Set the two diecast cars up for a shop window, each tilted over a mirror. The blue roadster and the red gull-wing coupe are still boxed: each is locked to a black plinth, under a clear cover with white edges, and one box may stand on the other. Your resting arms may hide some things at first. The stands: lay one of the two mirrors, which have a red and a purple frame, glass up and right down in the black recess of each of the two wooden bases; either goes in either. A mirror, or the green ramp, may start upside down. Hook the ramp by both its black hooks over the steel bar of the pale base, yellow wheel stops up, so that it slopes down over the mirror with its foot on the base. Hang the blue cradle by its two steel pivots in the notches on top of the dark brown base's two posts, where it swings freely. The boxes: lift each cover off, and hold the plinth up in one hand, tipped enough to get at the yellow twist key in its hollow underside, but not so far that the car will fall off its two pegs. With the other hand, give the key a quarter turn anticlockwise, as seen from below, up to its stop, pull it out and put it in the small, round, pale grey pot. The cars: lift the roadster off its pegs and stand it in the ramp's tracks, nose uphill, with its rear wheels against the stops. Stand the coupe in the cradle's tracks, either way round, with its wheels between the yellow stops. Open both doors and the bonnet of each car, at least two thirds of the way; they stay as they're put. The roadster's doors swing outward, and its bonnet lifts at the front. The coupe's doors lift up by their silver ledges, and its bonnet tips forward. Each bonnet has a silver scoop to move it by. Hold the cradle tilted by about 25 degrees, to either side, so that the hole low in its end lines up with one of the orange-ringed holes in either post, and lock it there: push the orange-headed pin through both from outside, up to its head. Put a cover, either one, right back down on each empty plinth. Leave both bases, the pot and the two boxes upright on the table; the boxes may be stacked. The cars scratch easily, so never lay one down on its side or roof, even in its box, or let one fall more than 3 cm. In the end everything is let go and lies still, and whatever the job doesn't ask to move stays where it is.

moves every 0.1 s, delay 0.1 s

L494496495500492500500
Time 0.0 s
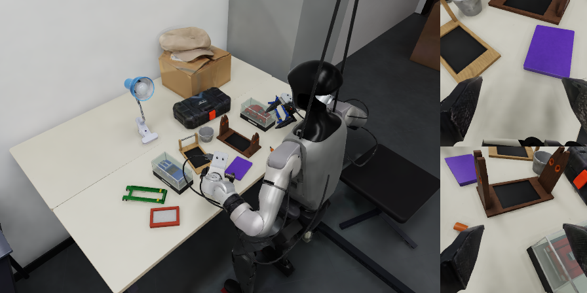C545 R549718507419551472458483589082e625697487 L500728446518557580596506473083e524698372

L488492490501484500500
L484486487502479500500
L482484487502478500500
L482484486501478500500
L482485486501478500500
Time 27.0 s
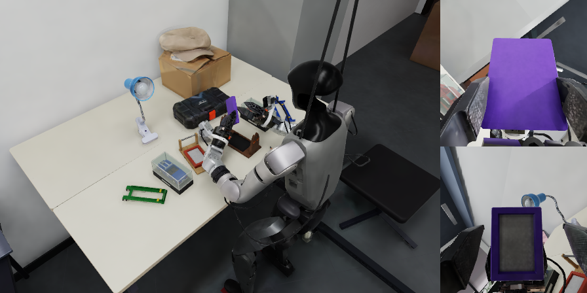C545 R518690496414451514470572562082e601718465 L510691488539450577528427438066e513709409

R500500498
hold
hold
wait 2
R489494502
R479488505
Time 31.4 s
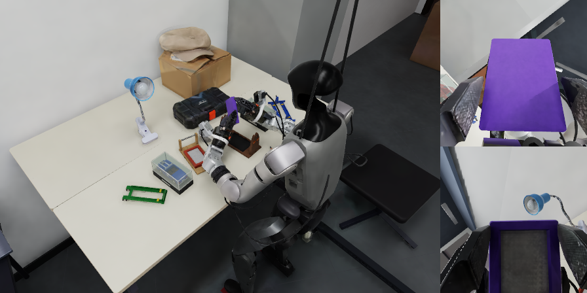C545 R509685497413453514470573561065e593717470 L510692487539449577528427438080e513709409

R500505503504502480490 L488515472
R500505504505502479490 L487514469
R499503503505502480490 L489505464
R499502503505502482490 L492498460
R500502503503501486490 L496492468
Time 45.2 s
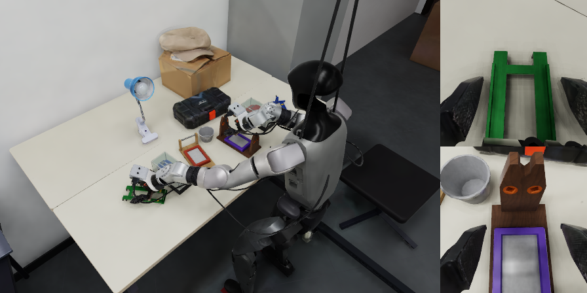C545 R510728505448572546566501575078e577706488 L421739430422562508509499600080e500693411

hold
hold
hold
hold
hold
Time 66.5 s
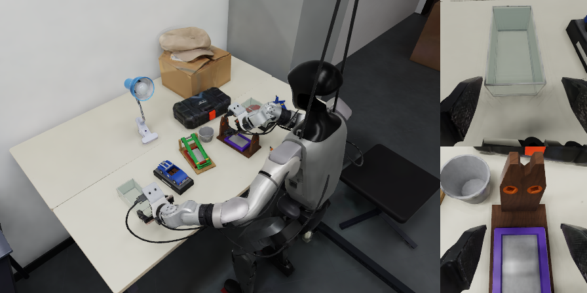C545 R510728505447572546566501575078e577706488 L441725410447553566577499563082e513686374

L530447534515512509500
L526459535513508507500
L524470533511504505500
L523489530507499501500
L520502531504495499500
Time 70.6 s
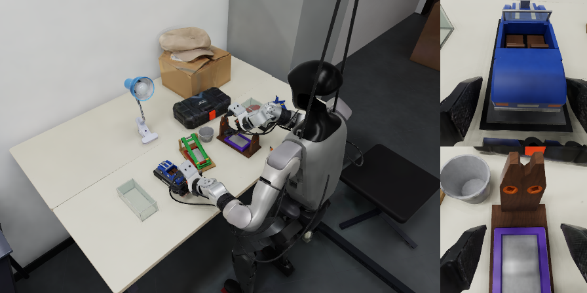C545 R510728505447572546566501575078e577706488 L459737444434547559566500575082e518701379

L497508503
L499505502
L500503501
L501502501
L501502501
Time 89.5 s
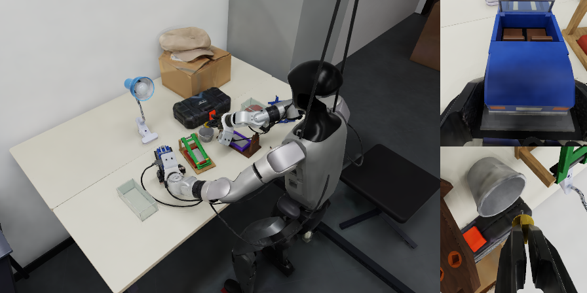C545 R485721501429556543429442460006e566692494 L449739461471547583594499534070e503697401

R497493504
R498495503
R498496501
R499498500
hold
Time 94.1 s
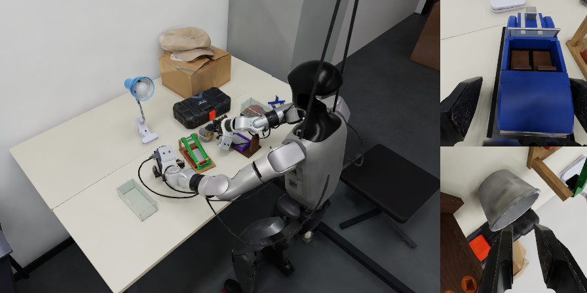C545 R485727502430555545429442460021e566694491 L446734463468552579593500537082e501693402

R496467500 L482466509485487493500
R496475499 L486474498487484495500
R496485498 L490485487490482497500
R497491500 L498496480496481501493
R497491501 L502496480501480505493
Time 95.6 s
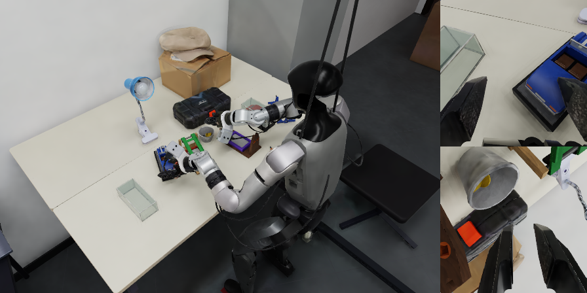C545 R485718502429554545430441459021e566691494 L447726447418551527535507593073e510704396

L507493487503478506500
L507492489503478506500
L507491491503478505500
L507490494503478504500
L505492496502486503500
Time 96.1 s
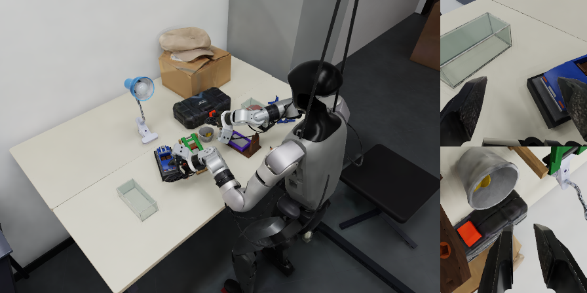C545 R485718502429554545430441459021e566691494 L450725442411546499501504600073e515710402

L504494496501487502500
L505493497501487502500
L505494499501487502500e509506523
L505494498501487502500e510505524
L505493496500485502500
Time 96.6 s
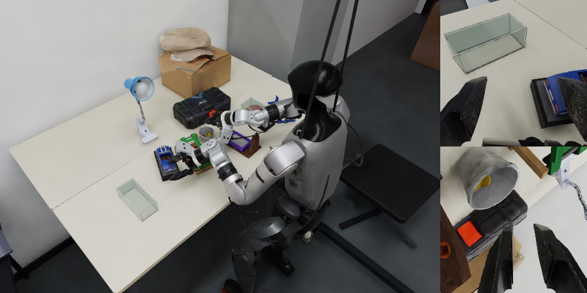C545 R485718502429554545430441459021e566691494 L453723441412545482480500598073e517712410

L504491496500485503500
L503494499500491502500
L501496500500497502500e505501508
L500497502e504501505
L500496503
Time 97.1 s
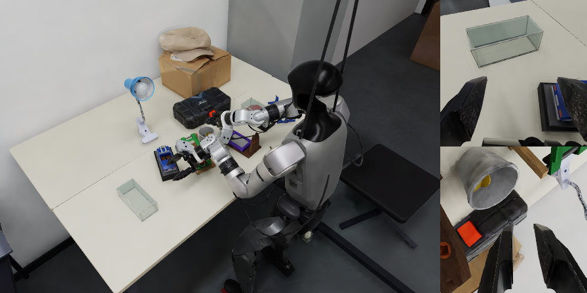C545 R485718502429554545430441459021e566691494 L454721439416544468465500594073e519713417

L500495504
L501496504
L501497504
L501498504
L500499502
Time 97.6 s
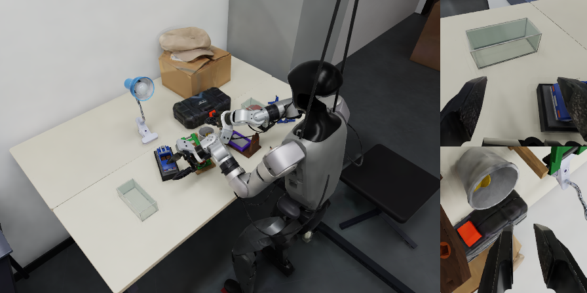C545 R485718502429554545430441459021e566691494 L454720439415543469465500594073e520713417

hold
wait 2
L499501504499508498500
L498501507498516497500
L498503510498522495500
L498503510498524494500e499501486
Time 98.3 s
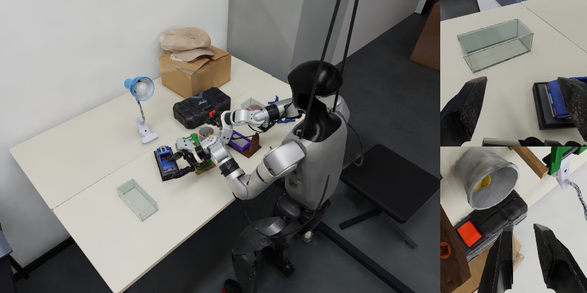C545 R485718502429554545430441459021e566691494 L453720441412543478477502597073e519713415

L498503510499524494500e498500487
L498503508498523494500
L498503508498523495500
L499504509498523494500
L499504509498523494500
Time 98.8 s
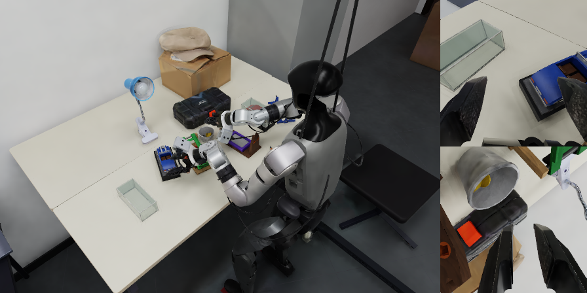C545 R485718502429554545430441459021e566691494 L452720446413549509513506599073e516712408

L499504508498523494500
L499505507498522494500
L499506507499522493500
L499506506498522493500
L499506506498522493500
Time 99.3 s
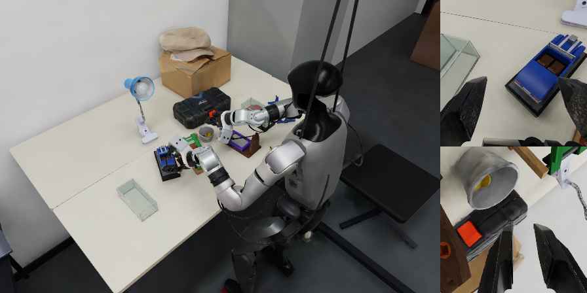C545 R485718502429554545430441459021e566691494 L451721451425555536548507587073e510705399

L499505506498521494500
L498504505498521494500
L495501505499521495500
L494501505499521495500
L495501504499520495500
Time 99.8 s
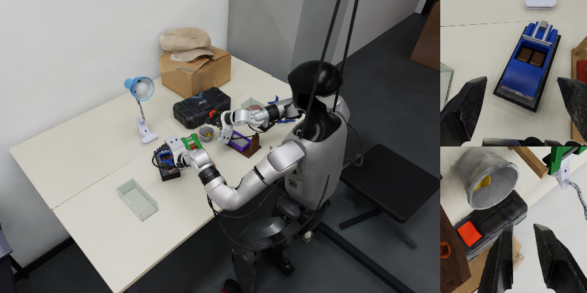C545 R485718502429554545430441459021e566691494 L452722455448563558577505564073e504696394

L494501503498520496500
L494501503498520496500
L493501502498520496500
L493501498499512497500
L493501494499504499500
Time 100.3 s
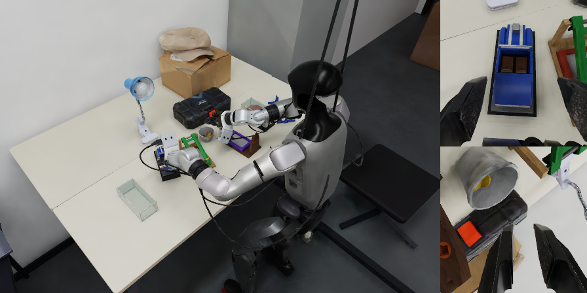C545 R485718502429554545430441459021e566691494 L452723459474568569594500535073e499687396

L494498494
L493494496
L493493496502497501500
L492493496502497501500
L494493498502498501500
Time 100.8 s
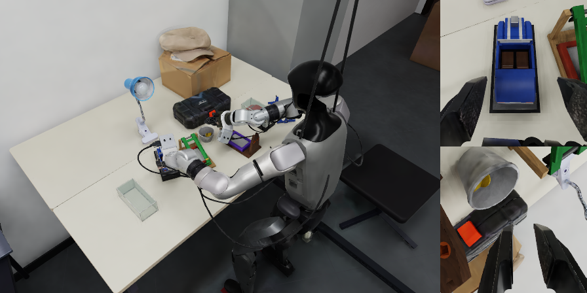C545 R485718502429554545430441459021e566691494 L451724458477569569595500532073e499687397

L497497498
L499497500
hold
hold
hold
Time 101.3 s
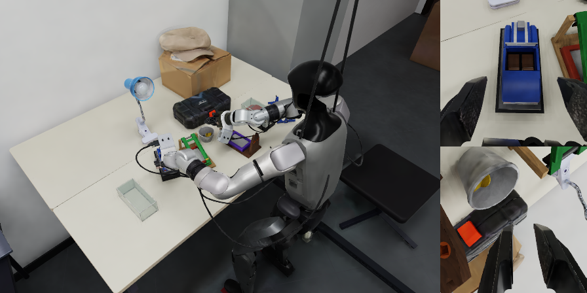C545 R485718502429554545430441459021e566691494 L450723457475568569594500534073e499686397

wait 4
L497507507
L495513512
L492516514
L493515510
L496510506
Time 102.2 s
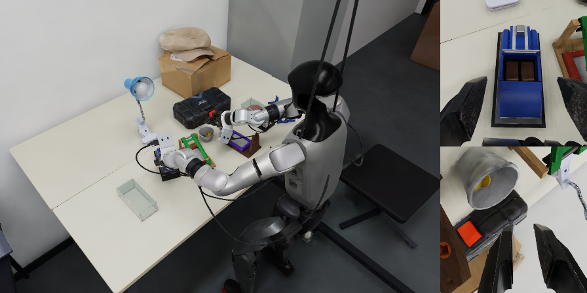C545 R485718502429554545430441459021e566691494 L449726462475567570594499534073e498688401

L497508505
L498507506
L498508508
L498508507
L499507507
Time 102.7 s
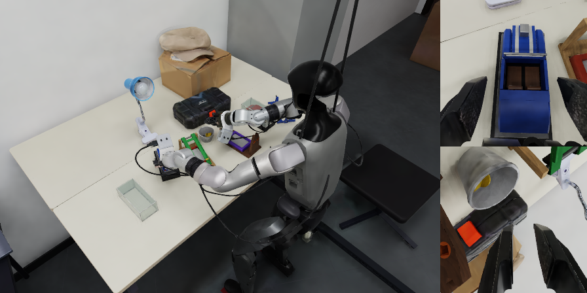C545 R485718502429554545430441459021e566691494 L447729464475567570594499535073e498689405

L498507507
L499506506
L500504504
L501502502
L502501503
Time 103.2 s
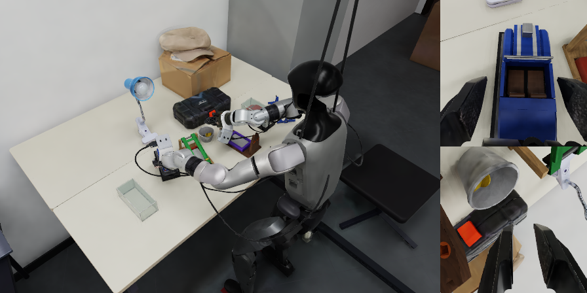C545 R485718502429554545430441459021e566691494 L446731465475567569594499535073e498689408

L502501503
L502501503
L501500503
L501500502
hold
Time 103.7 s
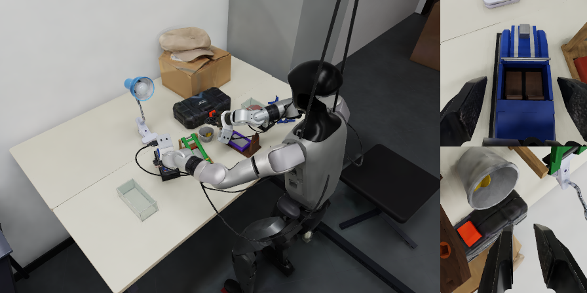C545 R485718502429554545430441459021e566691494 L447731466475568569594500534073e498689408

hold
hold
L500500500500499500460
L500500500500499500460
L501501500500500500460
L500501500501500500460
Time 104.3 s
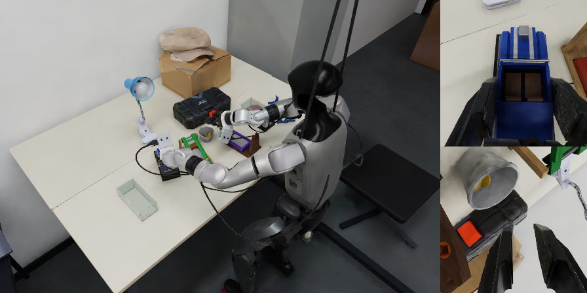C545 R485718502429554545430441459021e566691494 L447731466475568569594500534048e498689408

L500501499501500500460
L500501499500499500460
hold
hold
hold
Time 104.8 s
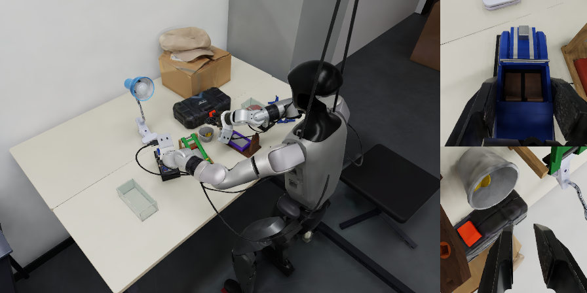C545 R485718502429554545430441459021e566691494 L447731466474567569594501534048e498690408

hold
R510489502 L500496500
R520478504 L500492500
R517479500 L500491500
R517478495 L499485501
R521475499 L498479503
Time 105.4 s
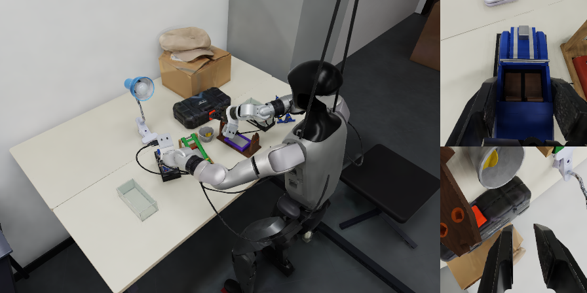C545 R491713504430554546429442459021e571688498 L447731465475569568594500535048e498689408

R518479500 L498481503
R508490495 L497479504503501502490
R501497495 L497477504503501502490
L511476507507498504490
L526478511512495506490
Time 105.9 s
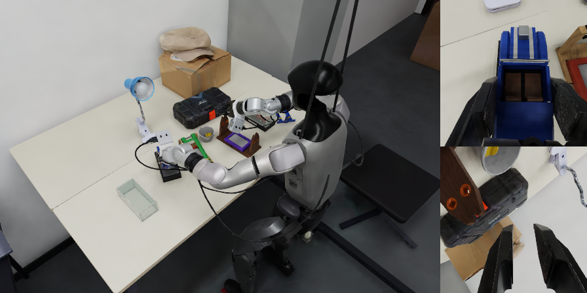C545 R495707504429554545430442459021e575686502 L448726465475569568593500536048e498688406

L533477516514495507490
L532470518516494508490
L532468518517493509490
L532472515516493508490
L529479514515494509490
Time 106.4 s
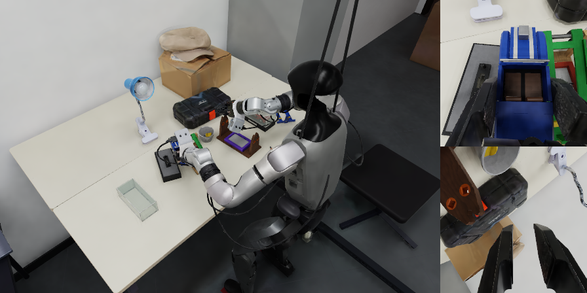C545 R495706504429554545430441459021e575686502 L463723469464557574590499544048e505698396

L524486511514494509490
L520491509512494508490
L515491508510495508490
L511492507508497506490
L505496506506498505490
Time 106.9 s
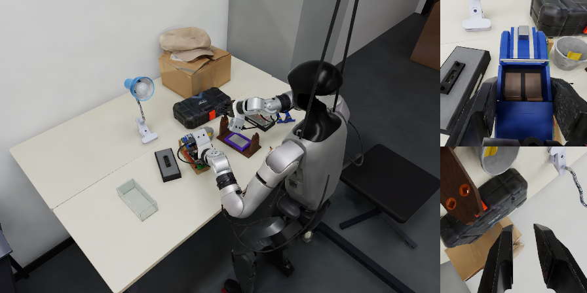C545 R495706504429554545430441459021e575686502 L474723472455543578586499551048e513707394

L501498506505499504490
L500501506504499504490
L500503504503499503490
L500503504502499503490
L500502505503499502490
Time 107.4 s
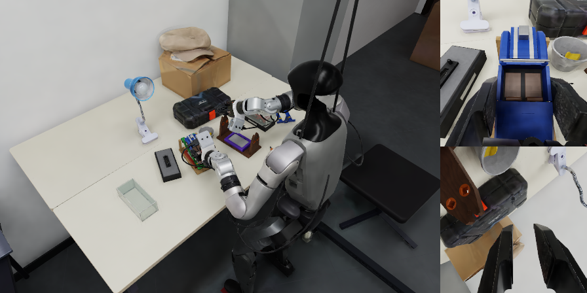C545 R495706504429554545430441459021e575686502 L476725474452539579585499552048e516709394

L500502505503500502490
L500499504503500502490
L500497502502500502490
L500495502
L500495502
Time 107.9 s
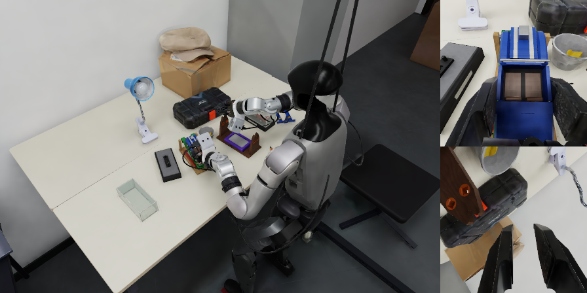C545 R495706504429554545430441459021e575686502 L476727475452538579585499553048e517710394

L500495502
L500495502
L500495502
L500496502
L500497501
L500498501
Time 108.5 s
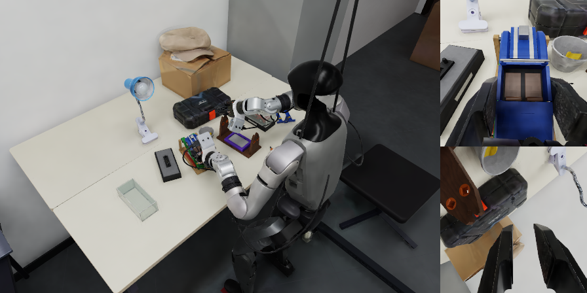C545 R495706504429554545430441459021e575686502 L476726475451537579585499553048e517710394

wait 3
L500501501
L500502501
L499504502
L498506501
L498506501
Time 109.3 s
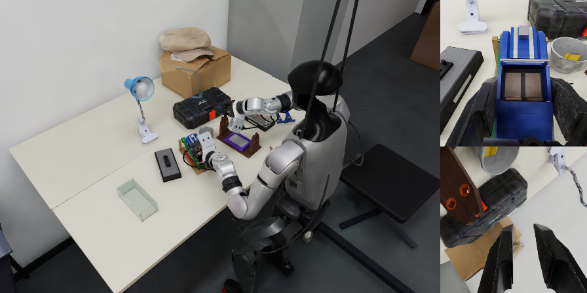C545 R495706504429554545430441459021e575686502 L476727476451536580585499552048e517710395

L498505501
L498504501
L499503501
hold
hold
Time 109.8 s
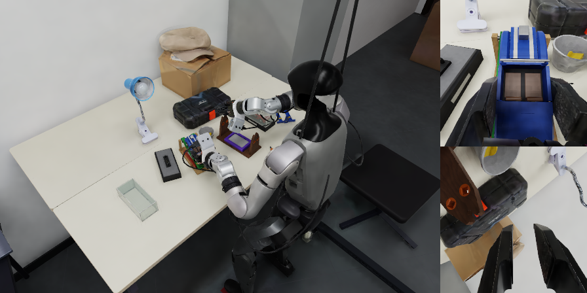C545 R495706504429554545430441459021e575686502 L476728476451536579585499552048e518710395

hold
hold
hold
hold
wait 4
L500500499500500500514
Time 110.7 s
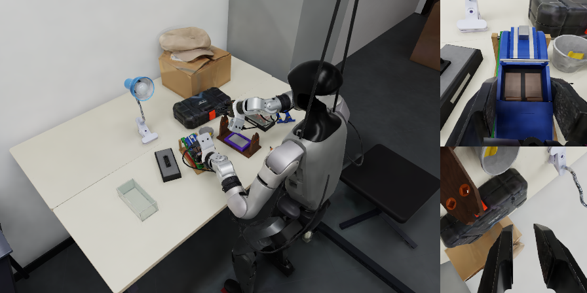C545 R495706504429554545430441459021e575686502 L475728476451536579585499553048e518711395

L500500499500500500514
L500500500500500500511
hold
hold
hold
